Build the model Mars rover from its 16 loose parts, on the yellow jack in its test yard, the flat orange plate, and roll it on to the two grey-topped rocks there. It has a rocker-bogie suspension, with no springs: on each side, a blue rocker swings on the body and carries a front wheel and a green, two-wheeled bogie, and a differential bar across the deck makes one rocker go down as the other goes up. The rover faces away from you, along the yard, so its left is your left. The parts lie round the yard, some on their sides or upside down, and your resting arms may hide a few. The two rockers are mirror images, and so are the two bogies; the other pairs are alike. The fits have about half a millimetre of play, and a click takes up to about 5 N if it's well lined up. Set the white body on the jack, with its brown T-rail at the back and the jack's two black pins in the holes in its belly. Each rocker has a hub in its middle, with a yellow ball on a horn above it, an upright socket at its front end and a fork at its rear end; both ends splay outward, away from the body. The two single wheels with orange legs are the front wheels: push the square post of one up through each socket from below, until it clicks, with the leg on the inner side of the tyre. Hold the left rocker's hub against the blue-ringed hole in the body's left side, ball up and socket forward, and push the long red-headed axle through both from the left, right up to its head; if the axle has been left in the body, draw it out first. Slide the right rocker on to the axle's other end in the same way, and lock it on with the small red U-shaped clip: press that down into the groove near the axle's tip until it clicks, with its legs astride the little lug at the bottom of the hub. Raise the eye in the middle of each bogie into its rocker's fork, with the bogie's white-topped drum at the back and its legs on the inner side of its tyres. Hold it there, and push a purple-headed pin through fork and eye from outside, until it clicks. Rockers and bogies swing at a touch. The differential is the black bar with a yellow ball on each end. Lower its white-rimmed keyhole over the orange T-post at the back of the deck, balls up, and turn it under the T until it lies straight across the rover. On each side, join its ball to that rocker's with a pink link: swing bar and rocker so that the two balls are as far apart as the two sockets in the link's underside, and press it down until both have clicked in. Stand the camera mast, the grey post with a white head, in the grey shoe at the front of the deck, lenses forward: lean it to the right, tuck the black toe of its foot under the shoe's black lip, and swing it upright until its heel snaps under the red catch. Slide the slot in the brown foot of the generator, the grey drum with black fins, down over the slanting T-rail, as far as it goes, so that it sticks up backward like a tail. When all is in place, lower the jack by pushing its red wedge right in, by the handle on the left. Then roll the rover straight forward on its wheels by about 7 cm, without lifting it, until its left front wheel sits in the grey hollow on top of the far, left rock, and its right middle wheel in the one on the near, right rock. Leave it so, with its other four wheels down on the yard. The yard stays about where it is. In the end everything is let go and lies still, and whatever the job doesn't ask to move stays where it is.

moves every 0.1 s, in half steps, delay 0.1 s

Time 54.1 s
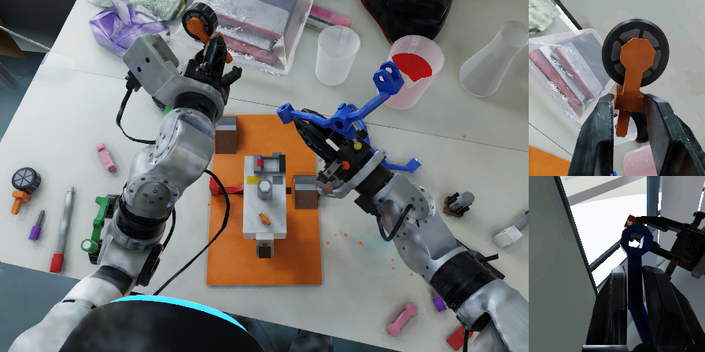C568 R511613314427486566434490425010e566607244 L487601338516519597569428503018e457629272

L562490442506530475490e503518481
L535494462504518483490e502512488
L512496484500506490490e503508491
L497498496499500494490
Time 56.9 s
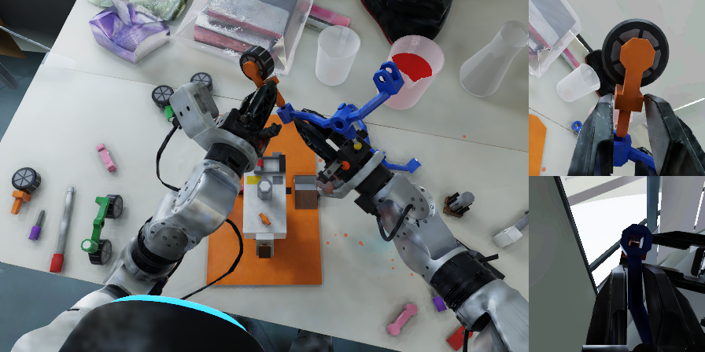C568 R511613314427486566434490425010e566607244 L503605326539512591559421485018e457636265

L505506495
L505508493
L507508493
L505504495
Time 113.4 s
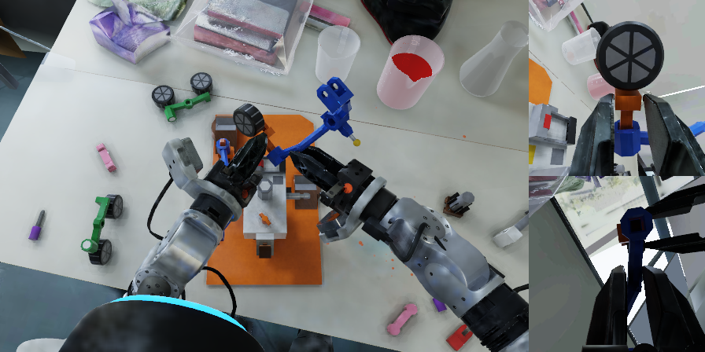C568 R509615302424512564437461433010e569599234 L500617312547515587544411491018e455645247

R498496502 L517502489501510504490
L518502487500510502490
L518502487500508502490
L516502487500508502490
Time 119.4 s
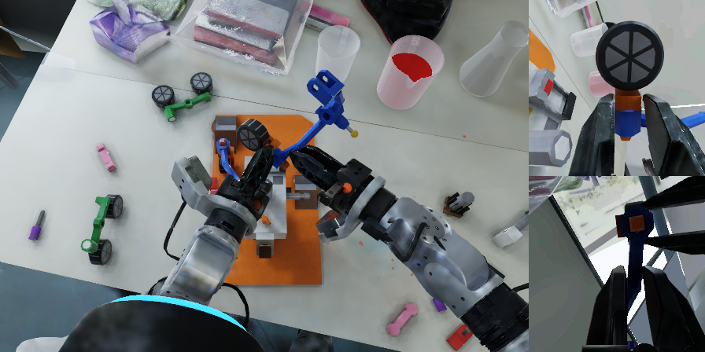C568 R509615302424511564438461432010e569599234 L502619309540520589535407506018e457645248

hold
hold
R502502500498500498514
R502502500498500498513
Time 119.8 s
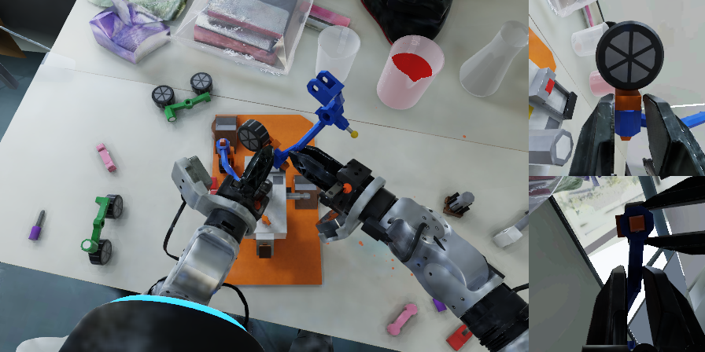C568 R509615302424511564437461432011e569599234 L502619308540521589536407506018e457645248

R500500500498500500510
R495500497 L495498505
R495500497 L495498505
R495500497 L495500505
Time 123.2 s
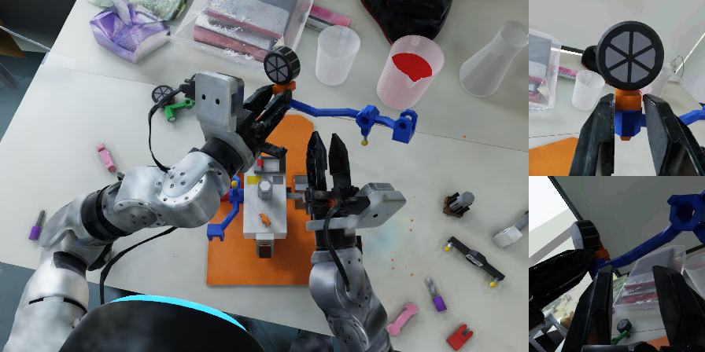C568 R523608307494476597577560519026e540643224 L509601321557512582580468449017e442621276

R504494497499476599500
R501494496499478589500
R499496496500482567500
R495494495502486552500
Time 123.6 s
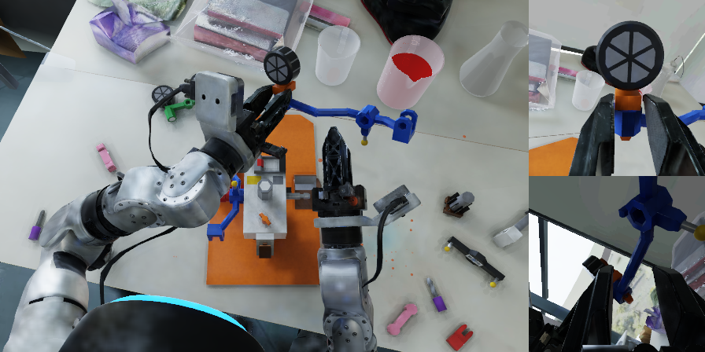C568 R526608308499475597530592524026e533645223 L509601321557512582580468449017e442621276

R489496496502490528500
R487496494502494514500
R485496494503494504500
R483496494502494502500
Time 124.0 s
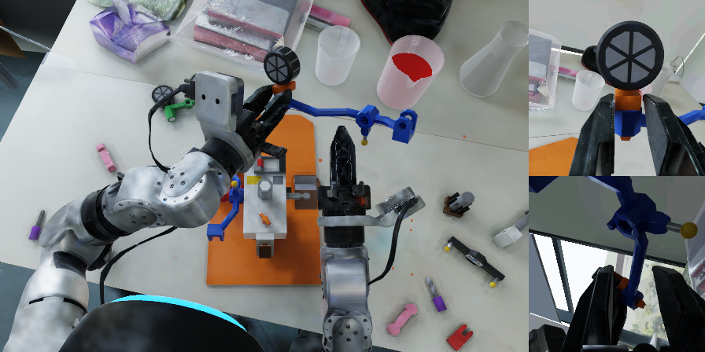C568 R527608308501475597513596524026e530646223 L509601321557512582580468449017e442621276

R483496494502494502500
R483496494
R485494494
R489494496
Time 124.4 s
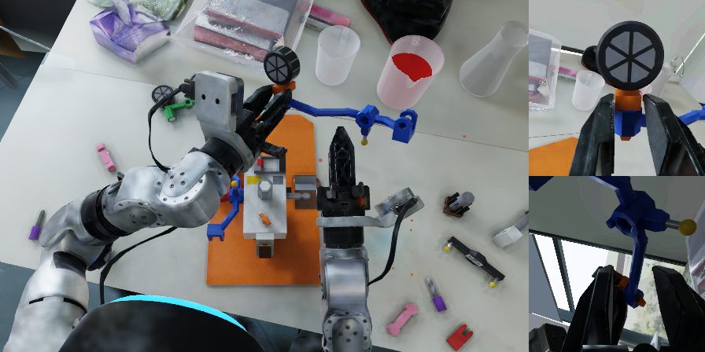C568 R526608308500475597512596525026e530646223 L509601321557512582580468449017e442621276

R493498497
hold
hold
hold
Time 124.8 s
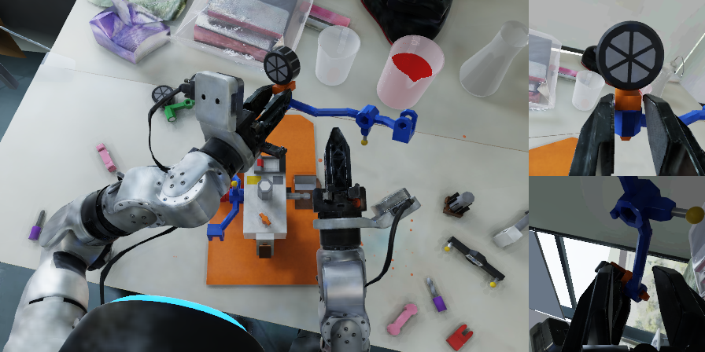C568 R525608307498475597511596525026e530646223 L509601321557512582580468449018e442621276

hold
R507502519503492506500
R512506539504486514500
R510506551502486514500
R510504551500492510500
R505502532
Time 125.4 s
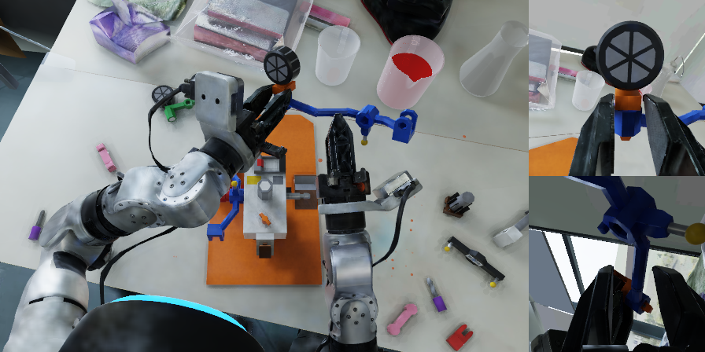C568 R525608313494471596504596529026e532645227 L509601321557512582580468449018e442621276

R506504515
R505504505498502500474
R505500503498500500474
R503500504500500500486
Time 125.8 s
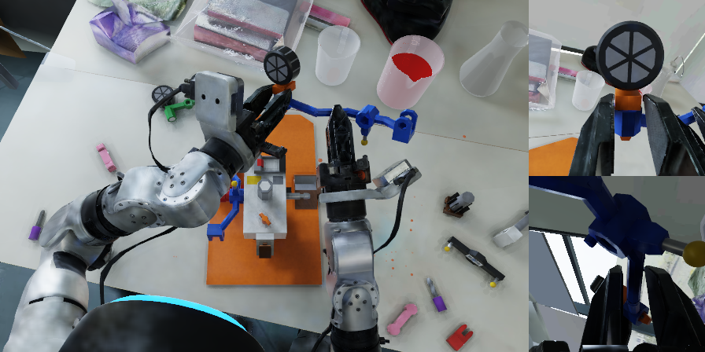C568 R525608316493472596503596528012e533645230 L509601321556512582580468449018e442621276

R502500502500500500490e494502503
R504500501500502500490
R504500501500502500490
hold
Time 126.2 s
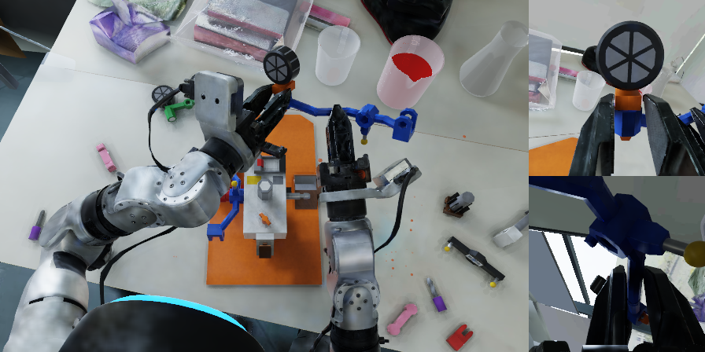C568 R525608316493472596502596528010e532645230 L509601321556512582580468450018e442621276

hold
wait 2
L502500500500502500514
L502500500500502500513
L500500500500500500510
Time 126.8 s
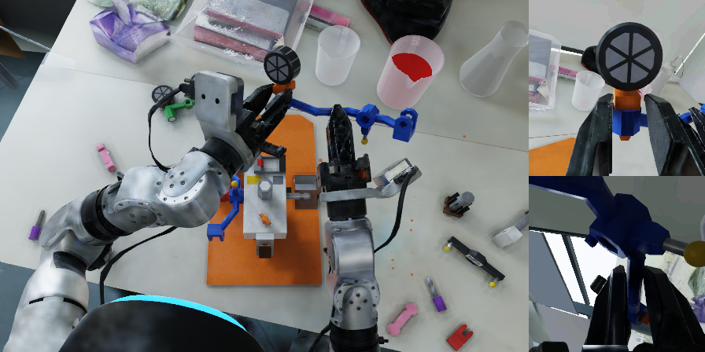C568 R526608316494472596502596528010e532645230 L509601321557512581580468449024e442621276

R496496499
R496496499
R496498499
R496498499
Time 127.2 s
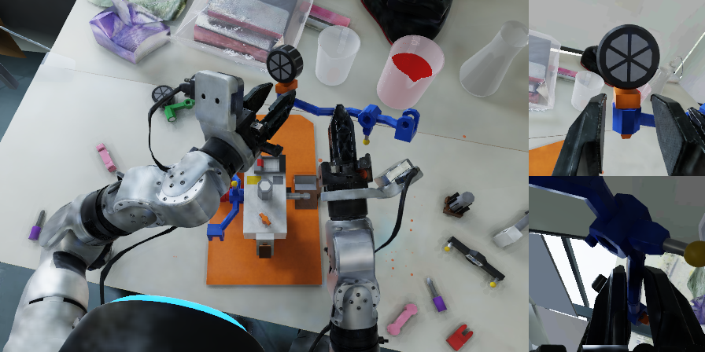C568 R526608316494472596503596528010e532645230 L509601321557512581580468449029e441621276

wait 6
R502506500509502476490 L487500480
R502514500517502455490 L474500461502502500500
R504528501527502423490 L466514450506518501510
R506534501533502408490 L465528453510532502510
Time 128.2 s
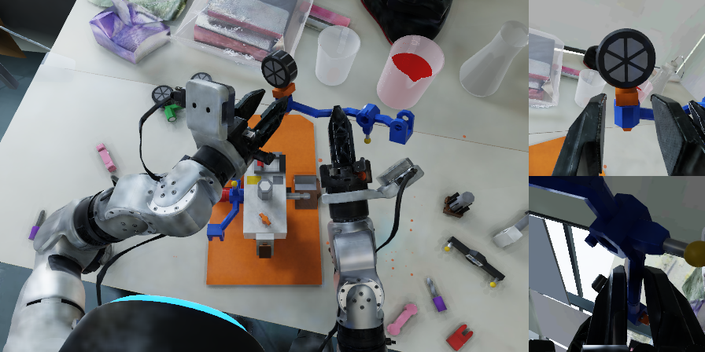C568 R526608316488466593519591536010e536644229 L506602318557512581580468449031e438622274

R510538499537498395490 L463544459513544506507
R512540496538496393490 L470546462517552507500
R514540496540494391490 L466546465520554509500
R517538495542492390490 L463548467520554509500
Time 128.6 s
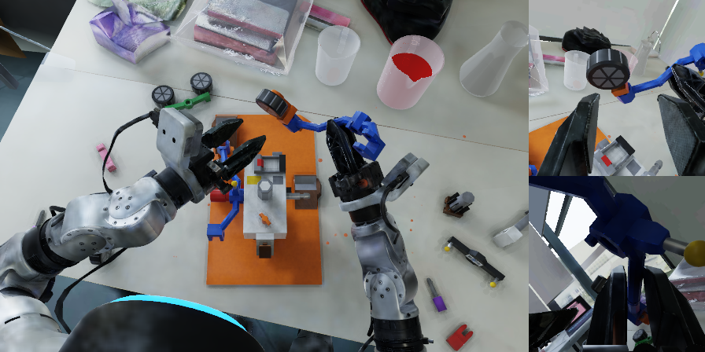C568 R526613315461461583564554555010e547639229 L499612310575511565565475428039e422623263

R521540495542488390490 L456550466518556511500
R525540494540486391490 L452556467518558513500
R527544494538484391490 L446564466517560516500
R527546492536482389490 L442574462517562518500
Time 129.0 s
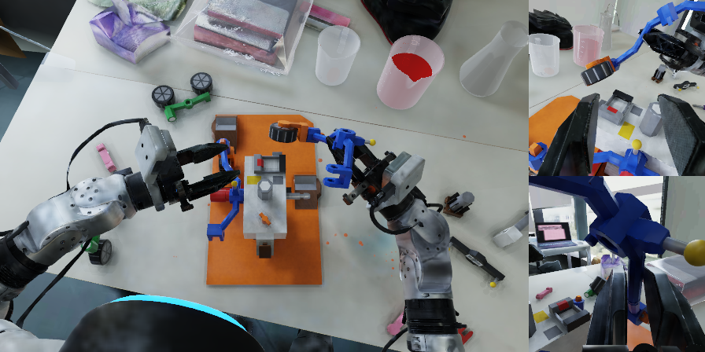C568 R526619313431478569571491569010e555632233 L492622303592512536538486408039e414620254

R527548490534476390490 L447580468515556518500
R526550488532472390490 L453586471513550520500
R526554488530468392490 L469574482509536517500
R526556488529464395490 L480562489506526513500
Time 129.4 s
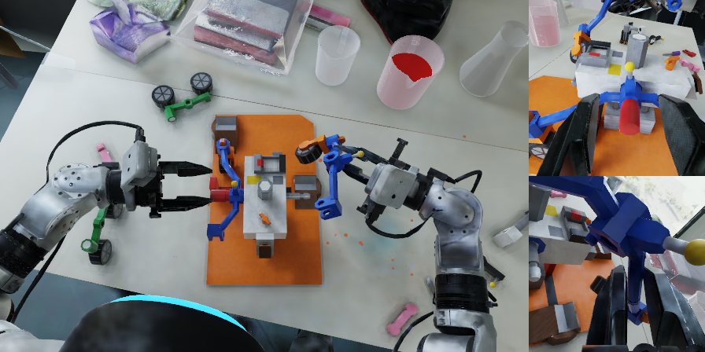C568 R526629310417519552532440573010e559624240 L485635297598520506507497400039e415621254

R525556488527460399490 L489536494501512508500
R525556488526456401490 L493518495501506504500
R517552489521458414490 L495504497
R511544492517462425490
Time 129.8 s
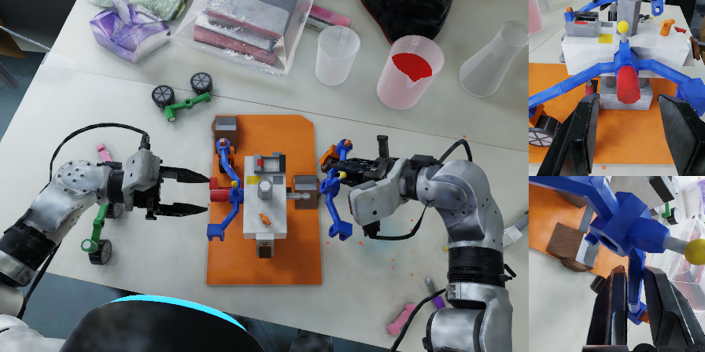C568 R526640307429561535469428562010e560618246 L483641296597524499499499400039e417622255

R495526497513476454490
R482506503510486474490
R483492509507496495490
R493488509
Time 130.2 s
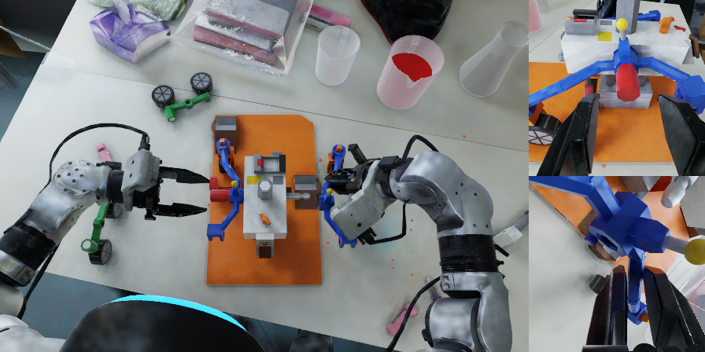C568 R524647305444578528439439550010e560616249 L483641296597525498498500400039e417622255

R501486508503504504490
R503486508503504506490
R503486508503504506490
R503486510503504506490
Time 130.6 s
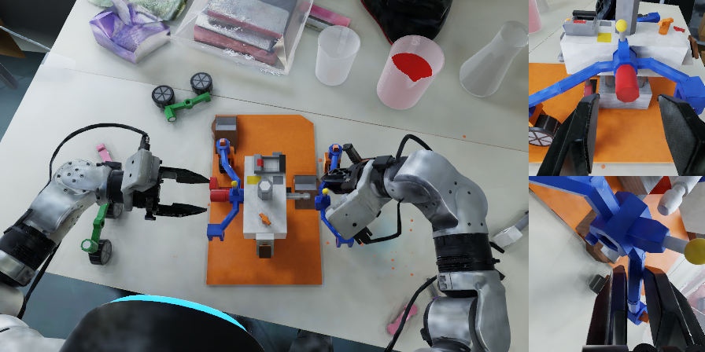C568 R524647305445579528438439550010e559616249 L483641296597524498498499400039e417622255

R503486508503504506490
R501486508505504505490
R501490506
R503494504
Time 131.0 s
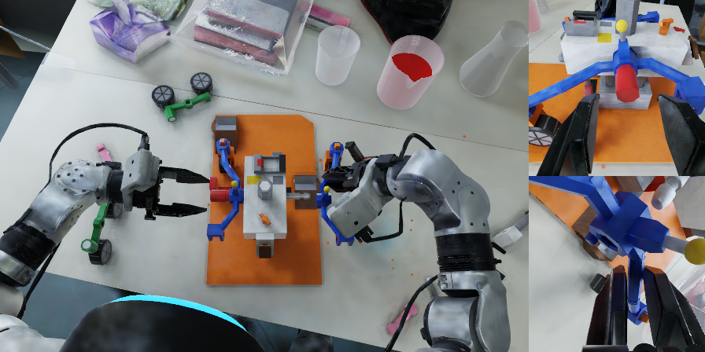C568 R524646305444577530440437550010e559616249 L483641296597524498498499400039e417622255

hold
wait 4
L520506497504498501500
L538510496508498501500
L548512495509500503500
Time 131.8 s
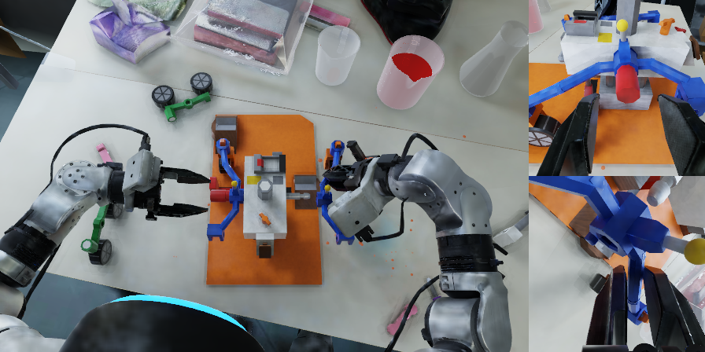C568 R524646306444577531441437550010e560616249 L484641296597524499499500400039e417623255

L544512495506500501500
L528506498
L514504498
L506500501502502502467
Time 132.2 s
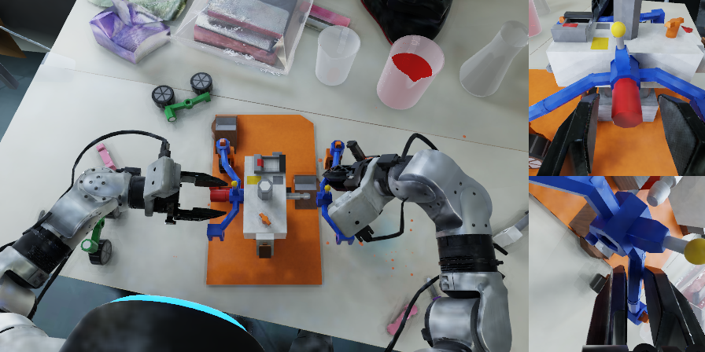C568 R524646306444577531441437550010e560616249 L490643295597524501500503400039e419625256

L506498499502502502467
L506500499500502502480
L504500499500502502489
L504500499500502500489
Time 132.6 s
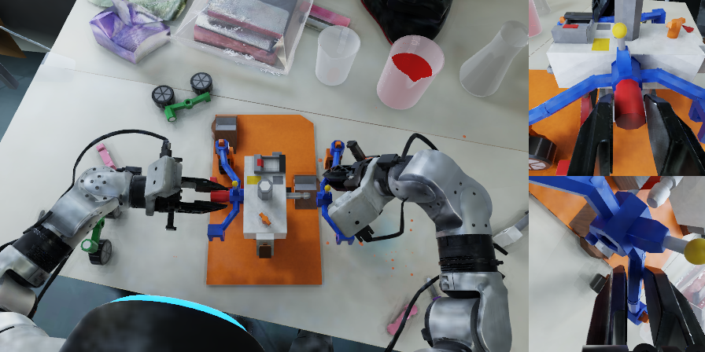C568 R524646306444577531441437550010e560616249 L490643295597525500500503400019e419625256

L502500498500500500489
L502500500
hold
hold
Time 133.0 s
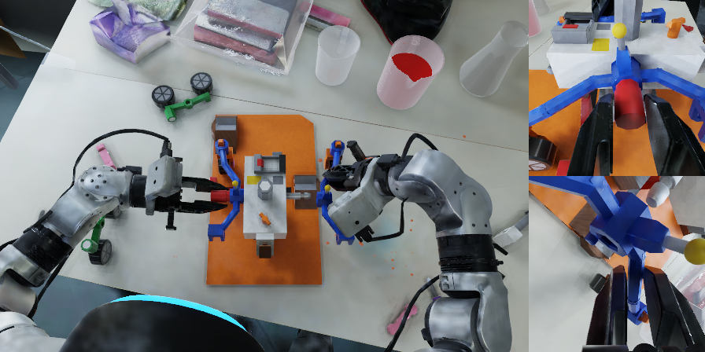C568 R524646306444577531441437550010e559616249 L490643295597525500499503400019e419625256

hold
R491498505500498502490
R483498511501498506490
R483498509
R488502504
R494500501
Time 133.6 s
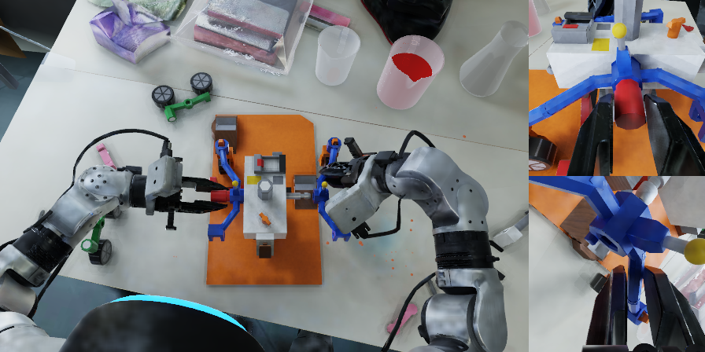C568 R523645307442575531442435549010e559616250 L490643295597525500500503400019e419625256

R494500501
R490500501
R486500500
R486500500
R486500500
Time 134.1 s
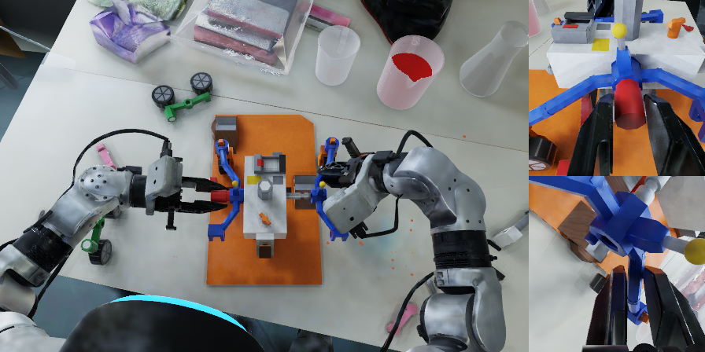C568 R522645307442575531442435549010e558616250 L490643295597525500500503400019e419625256

R488502498
R488504498
R490502500
R492502499
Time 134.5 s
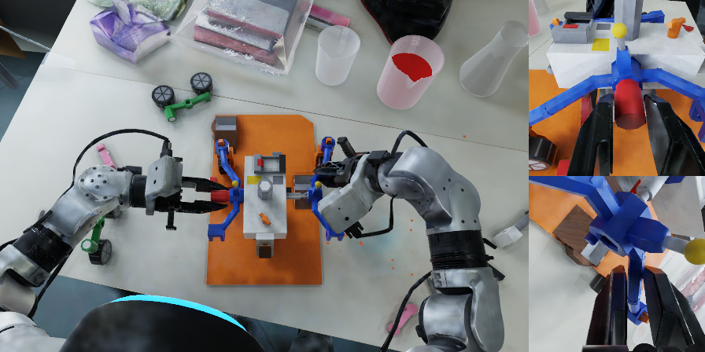C568 R520645307442575531442435549010e558617250 L490643295597525500500503400019e419625256

R496502499
hold
hold
hold
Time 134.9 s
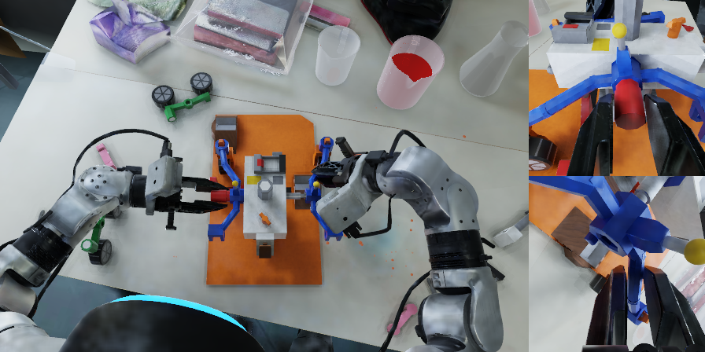C568 R519645307442575531442435549010e558617250 L490643295597525500500503400019e419625256

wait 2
R492500501
R488500502
R488500502
R488500500
R486500500
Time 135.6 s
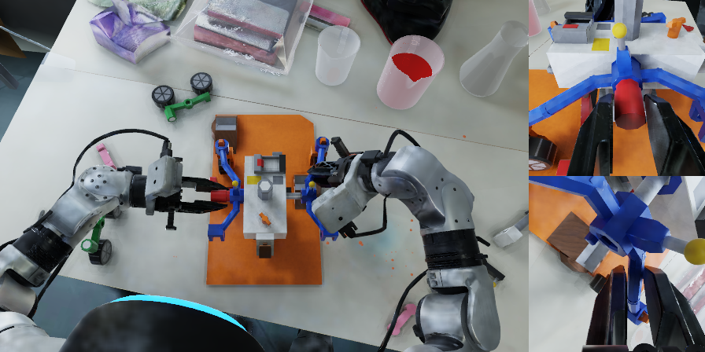C568 R518645307441575530442435549010e558618251 L490643295597525500500503400019e419625256

R486500500 L504500497
R486500502
R486500502 L504500497
R486500502 L504500497
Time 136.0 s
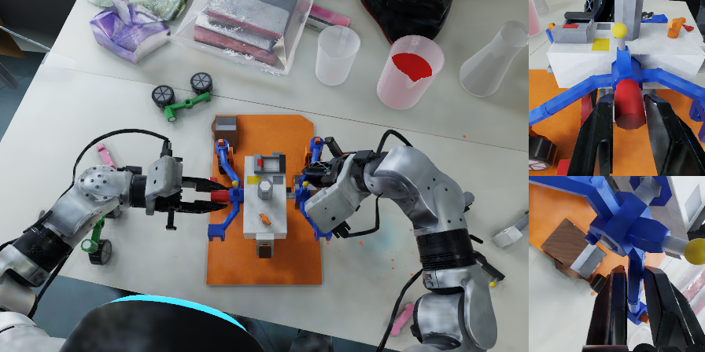C568 R515645307441575530442435549010e557618251 L490643295597525500500503400019e419625256

R486500500 L504498497
R484500500 L506498497
R484500502 L506498497
R486498502502498500490 L506498497499502496490
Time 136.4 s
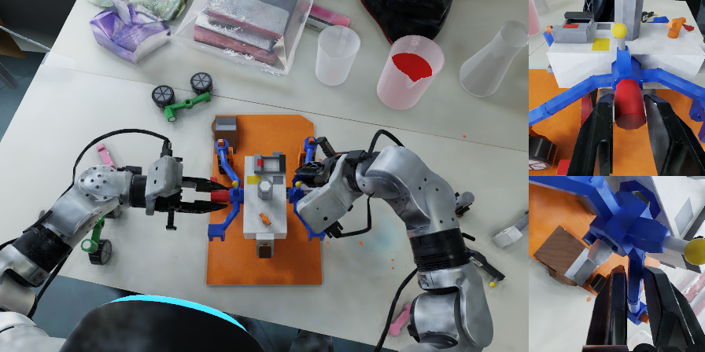C568 R513645307441575530442435549010e556619251 L490643295597525501500503400019e419625256

R488496502502498502490 L506498497
R490496501 L506498497
R492498501 L505498495
R496500501500500500490 L504500497
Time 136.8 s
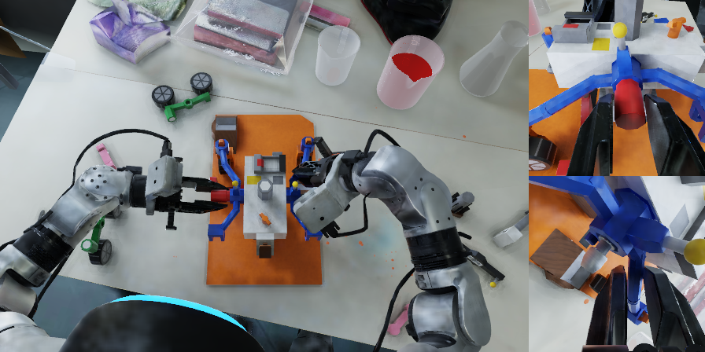C568 R512645307442575531441435548010e556619251 L490643295597525500500503400019e419625256

R502502502 L502500498500500500490
hold
hold
hold
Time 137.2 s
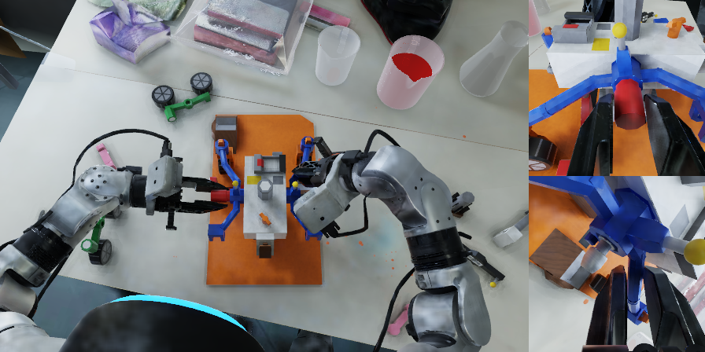C568 R512645307441575530441435548010e556619251 L490643295597525500500503400019e419625256

hold
R500502502500502498514
R500502500500502498514
R500500500500502500511
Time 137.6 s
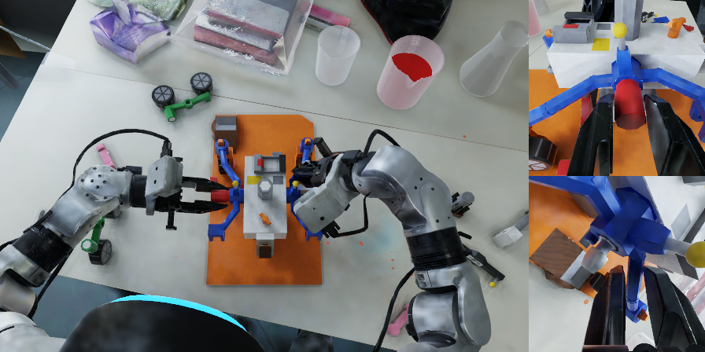C568 R512645307442575531441435548017e556619251 L490643295597525501500503400019e419625256

hold
hold
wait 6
R517486491500502502500
R534470481499504506500
